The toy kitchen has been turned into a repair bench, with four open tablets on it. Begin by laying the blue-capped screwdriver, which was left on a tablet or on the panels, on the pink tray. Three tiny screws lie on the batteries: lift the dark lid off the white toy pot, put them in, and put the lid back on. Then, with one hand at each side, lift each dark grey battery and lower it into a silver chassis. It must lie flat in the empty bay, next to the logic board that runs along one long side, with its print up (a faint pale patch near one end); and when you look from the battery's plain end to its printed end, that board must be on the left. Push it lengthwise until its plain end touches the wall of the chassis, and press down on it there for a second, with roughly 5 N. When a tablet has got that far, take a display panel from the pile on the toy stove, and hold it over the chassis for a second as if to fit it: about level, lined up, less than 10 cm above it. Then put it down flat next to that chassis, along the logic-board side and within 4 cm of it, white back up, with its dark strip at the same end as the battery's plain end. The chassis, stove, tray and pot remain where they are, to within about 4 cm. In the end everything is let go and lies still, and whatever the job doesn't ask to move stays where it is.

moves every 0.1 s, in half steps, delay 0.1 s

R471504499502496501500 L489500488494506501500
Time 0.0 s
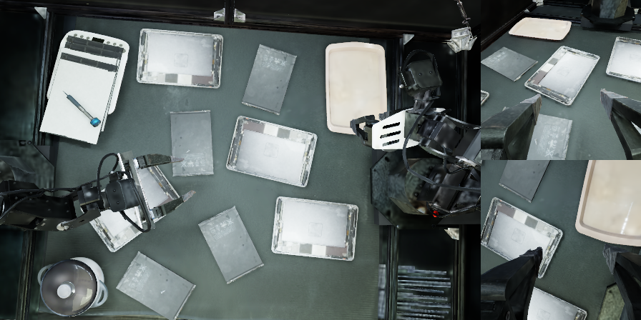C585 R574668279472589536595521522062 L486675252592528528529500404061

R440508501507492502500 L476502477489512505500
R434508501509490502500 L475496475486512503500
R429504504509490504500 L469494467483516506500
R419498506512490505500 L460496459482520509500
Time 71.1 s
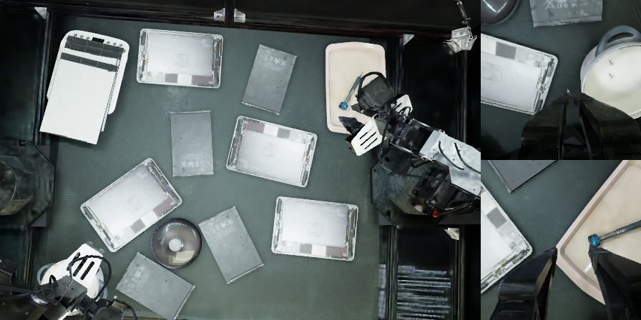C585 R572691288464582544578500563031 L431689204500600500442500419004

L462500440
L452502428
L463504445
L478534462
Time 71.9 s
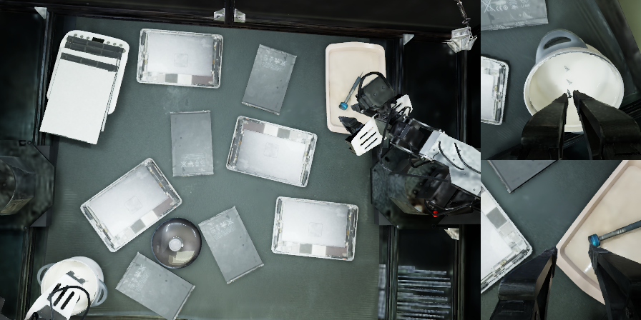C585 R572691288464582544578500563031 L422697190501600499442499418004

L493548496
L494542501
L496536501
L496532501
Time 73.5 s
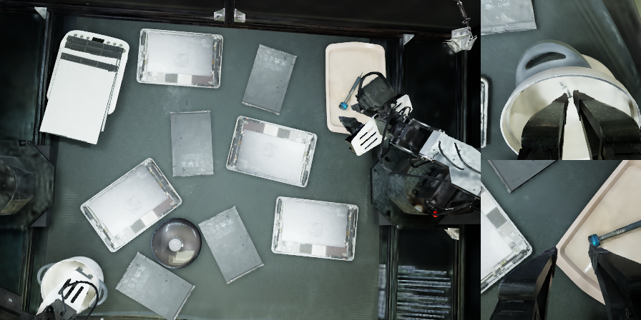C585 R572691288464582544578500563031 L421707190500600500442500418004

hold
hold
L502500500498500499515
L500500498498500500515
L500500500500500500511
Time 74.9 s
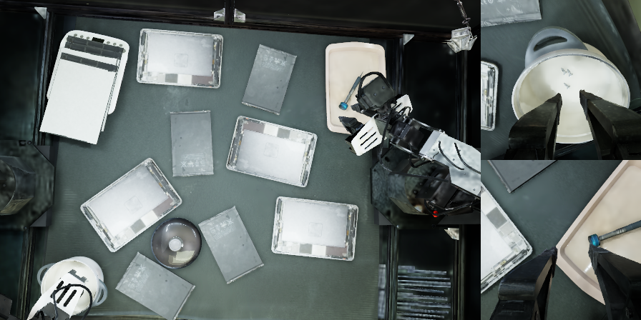C585 R572691288464582544578500563031 L422694192499600501441501419018

L570454523
L579480527
L582490528498496499505
L582496528498498499505
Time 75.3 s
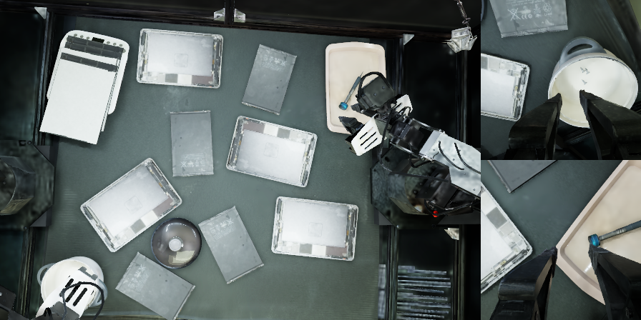C585 R572691288464582544578500563031 L432690196499600501441500419019

L582500530
L584500530500496498508
L586500529500496498508
L584500530500498498505
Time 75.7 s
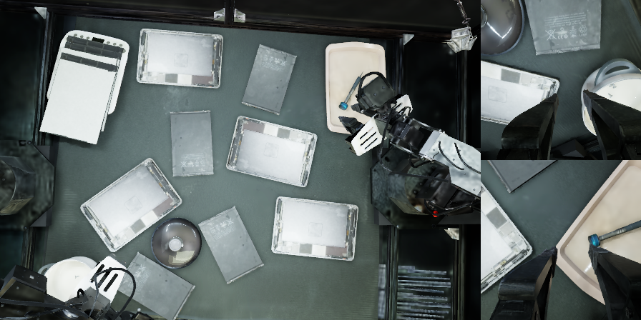C585 R572691288464582544578500563031 L445691201499600500442500419029

L585498532500498498509
L587496531499498496508
L585496532499498496505
L583498532498498499509
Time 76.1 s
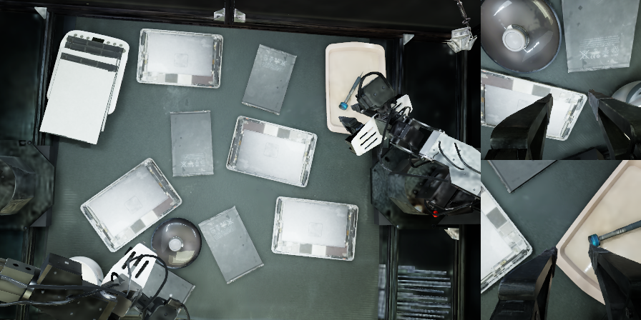C585 R572691288464582544578500563031 L459692207499600501442500419037

L576498530498500499508
L566498524500498498505
L556498518
L543496514
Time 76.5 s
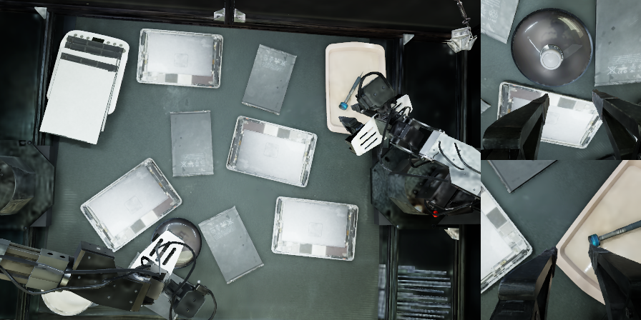C585 R572691288464582544578500563031 L470693212498600501442500418045

L532502510
L524508506
L520510505
L519508503
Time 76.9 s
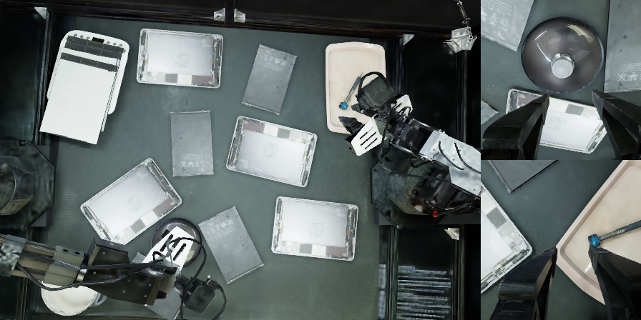C585 R572691288464582544578500563031 L472695212498600501442499418045

L518506506
L518508506
L516508506
L514504505
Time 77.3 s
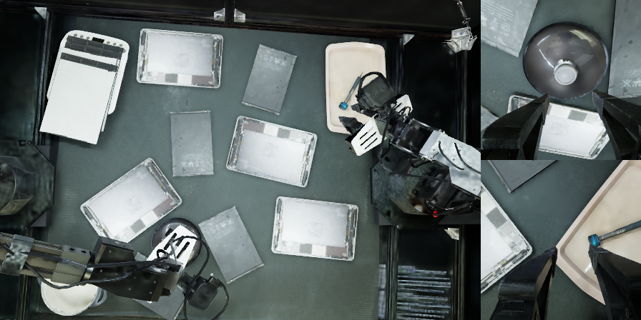C585 R572691288464582544578500563031 L473698213499600501442500418045

L512498505
L509496504
L509494504
L509494504
L509494504
L509494502
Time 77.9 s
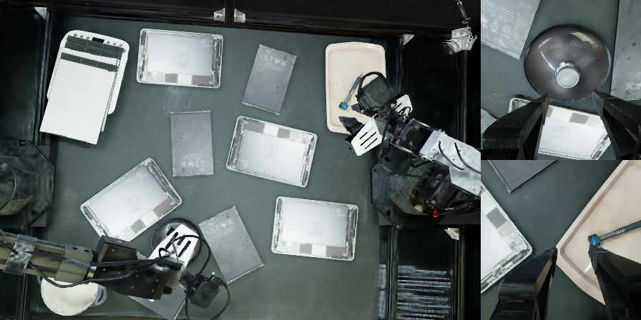C585 R572691288464582544578500563031 L474698213499600500442500418045

L508494500
L504496501
hold
hold
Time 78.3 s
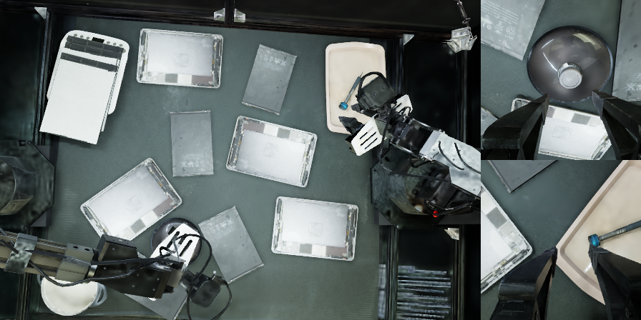C585 R572691288464582544578500563031 L475698213499600500442500418045

hold
L502512500
L500524498
L498532499
L492536500
L488528503
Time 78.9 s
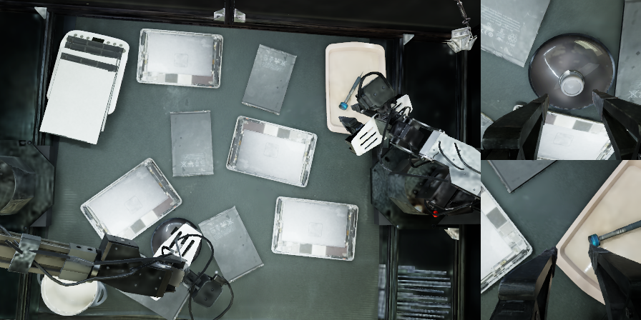C585 R572691288464582544578500563031 L476701213502600499442500418045

L488524503
L488524503
L488528503
L488528503
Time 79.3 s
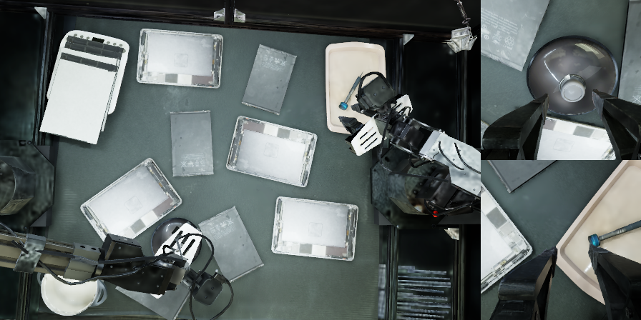C585 R572691288464582544578500563031 L476703213502600499442500418045

L486528503
L486522503
L488516503
L488512503
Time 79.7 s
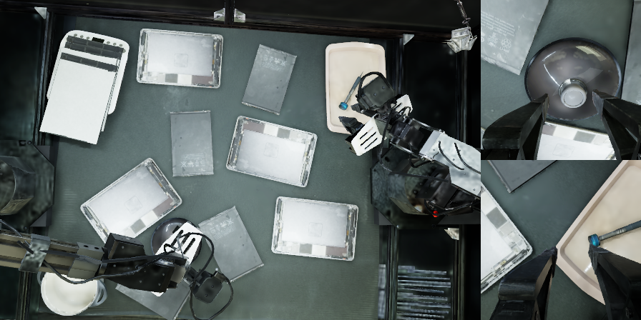C585 R572691288464582544578500563031 L476705213502600499442500418045

L488512503
L488510503
L488510503
L490508502
L492506500
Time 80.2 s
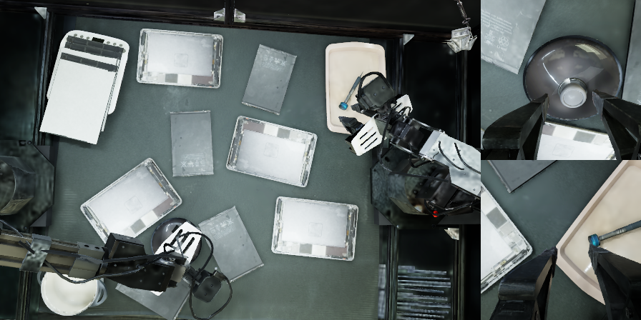C585 R572691288464582544578500563031 L475706213500600500442500418045

L496502499
hold
hold
hold
L500500498498500500460
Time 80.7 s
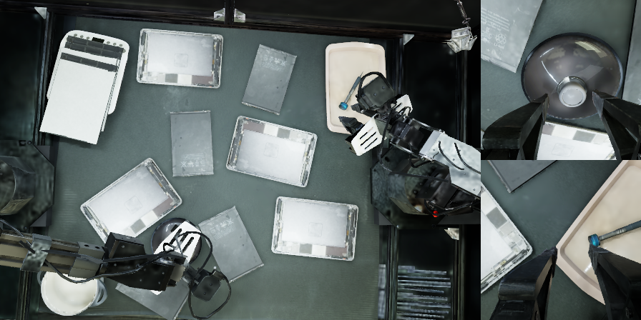C585 R572691288464582544578500563031 L475706213500600500442500418045

L500500500498500500460
L500500500500500500470
L500500500500500500473
L500500500500500500473
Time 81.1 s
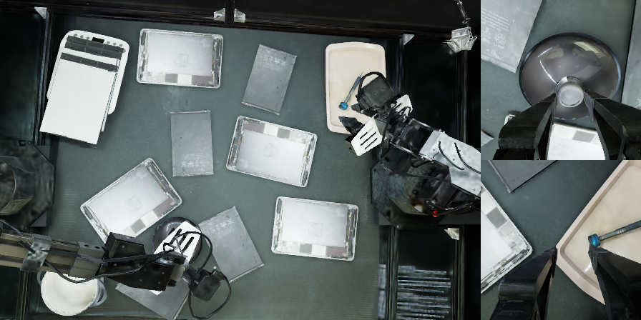C585 R572691288464582544578500563031 L475706213500600500442500418028

L500500500500500500473
L500474500
L500446500
L490408494
L486380487499500494490
L463404477499500494490
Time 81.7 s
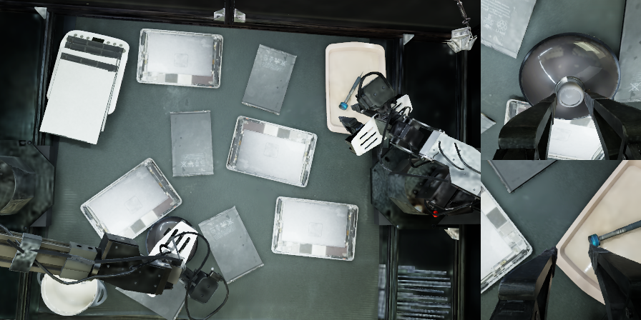C585 R572691288464582544578500563031 L472696214497600501443499418028

L444436467497502495490
L433462466
L426476470
L424482470
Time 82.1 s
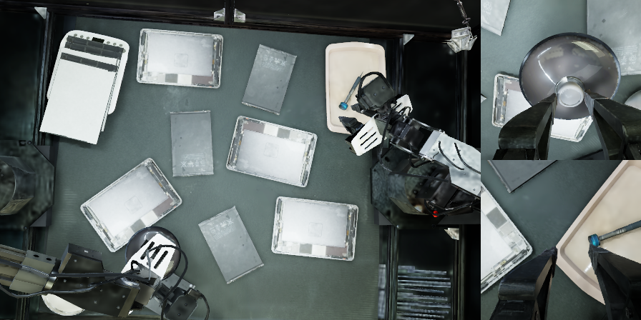C585 R572691288464582544578500563031 L461689209498600500442499418028

L424488470
L424488470
L424488468
L424490468
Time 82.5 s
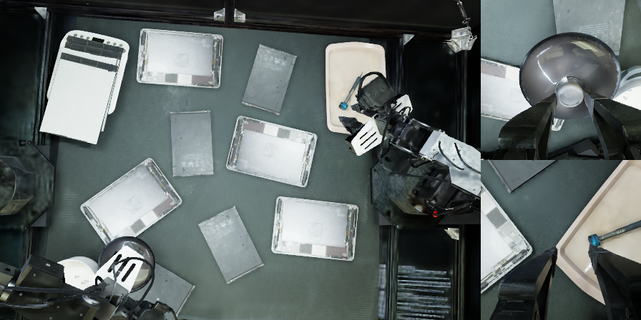C585 R572691288464582544578500563031 L445687203499600500443500418028

L424492470
L424492470
L422492471
L425492472
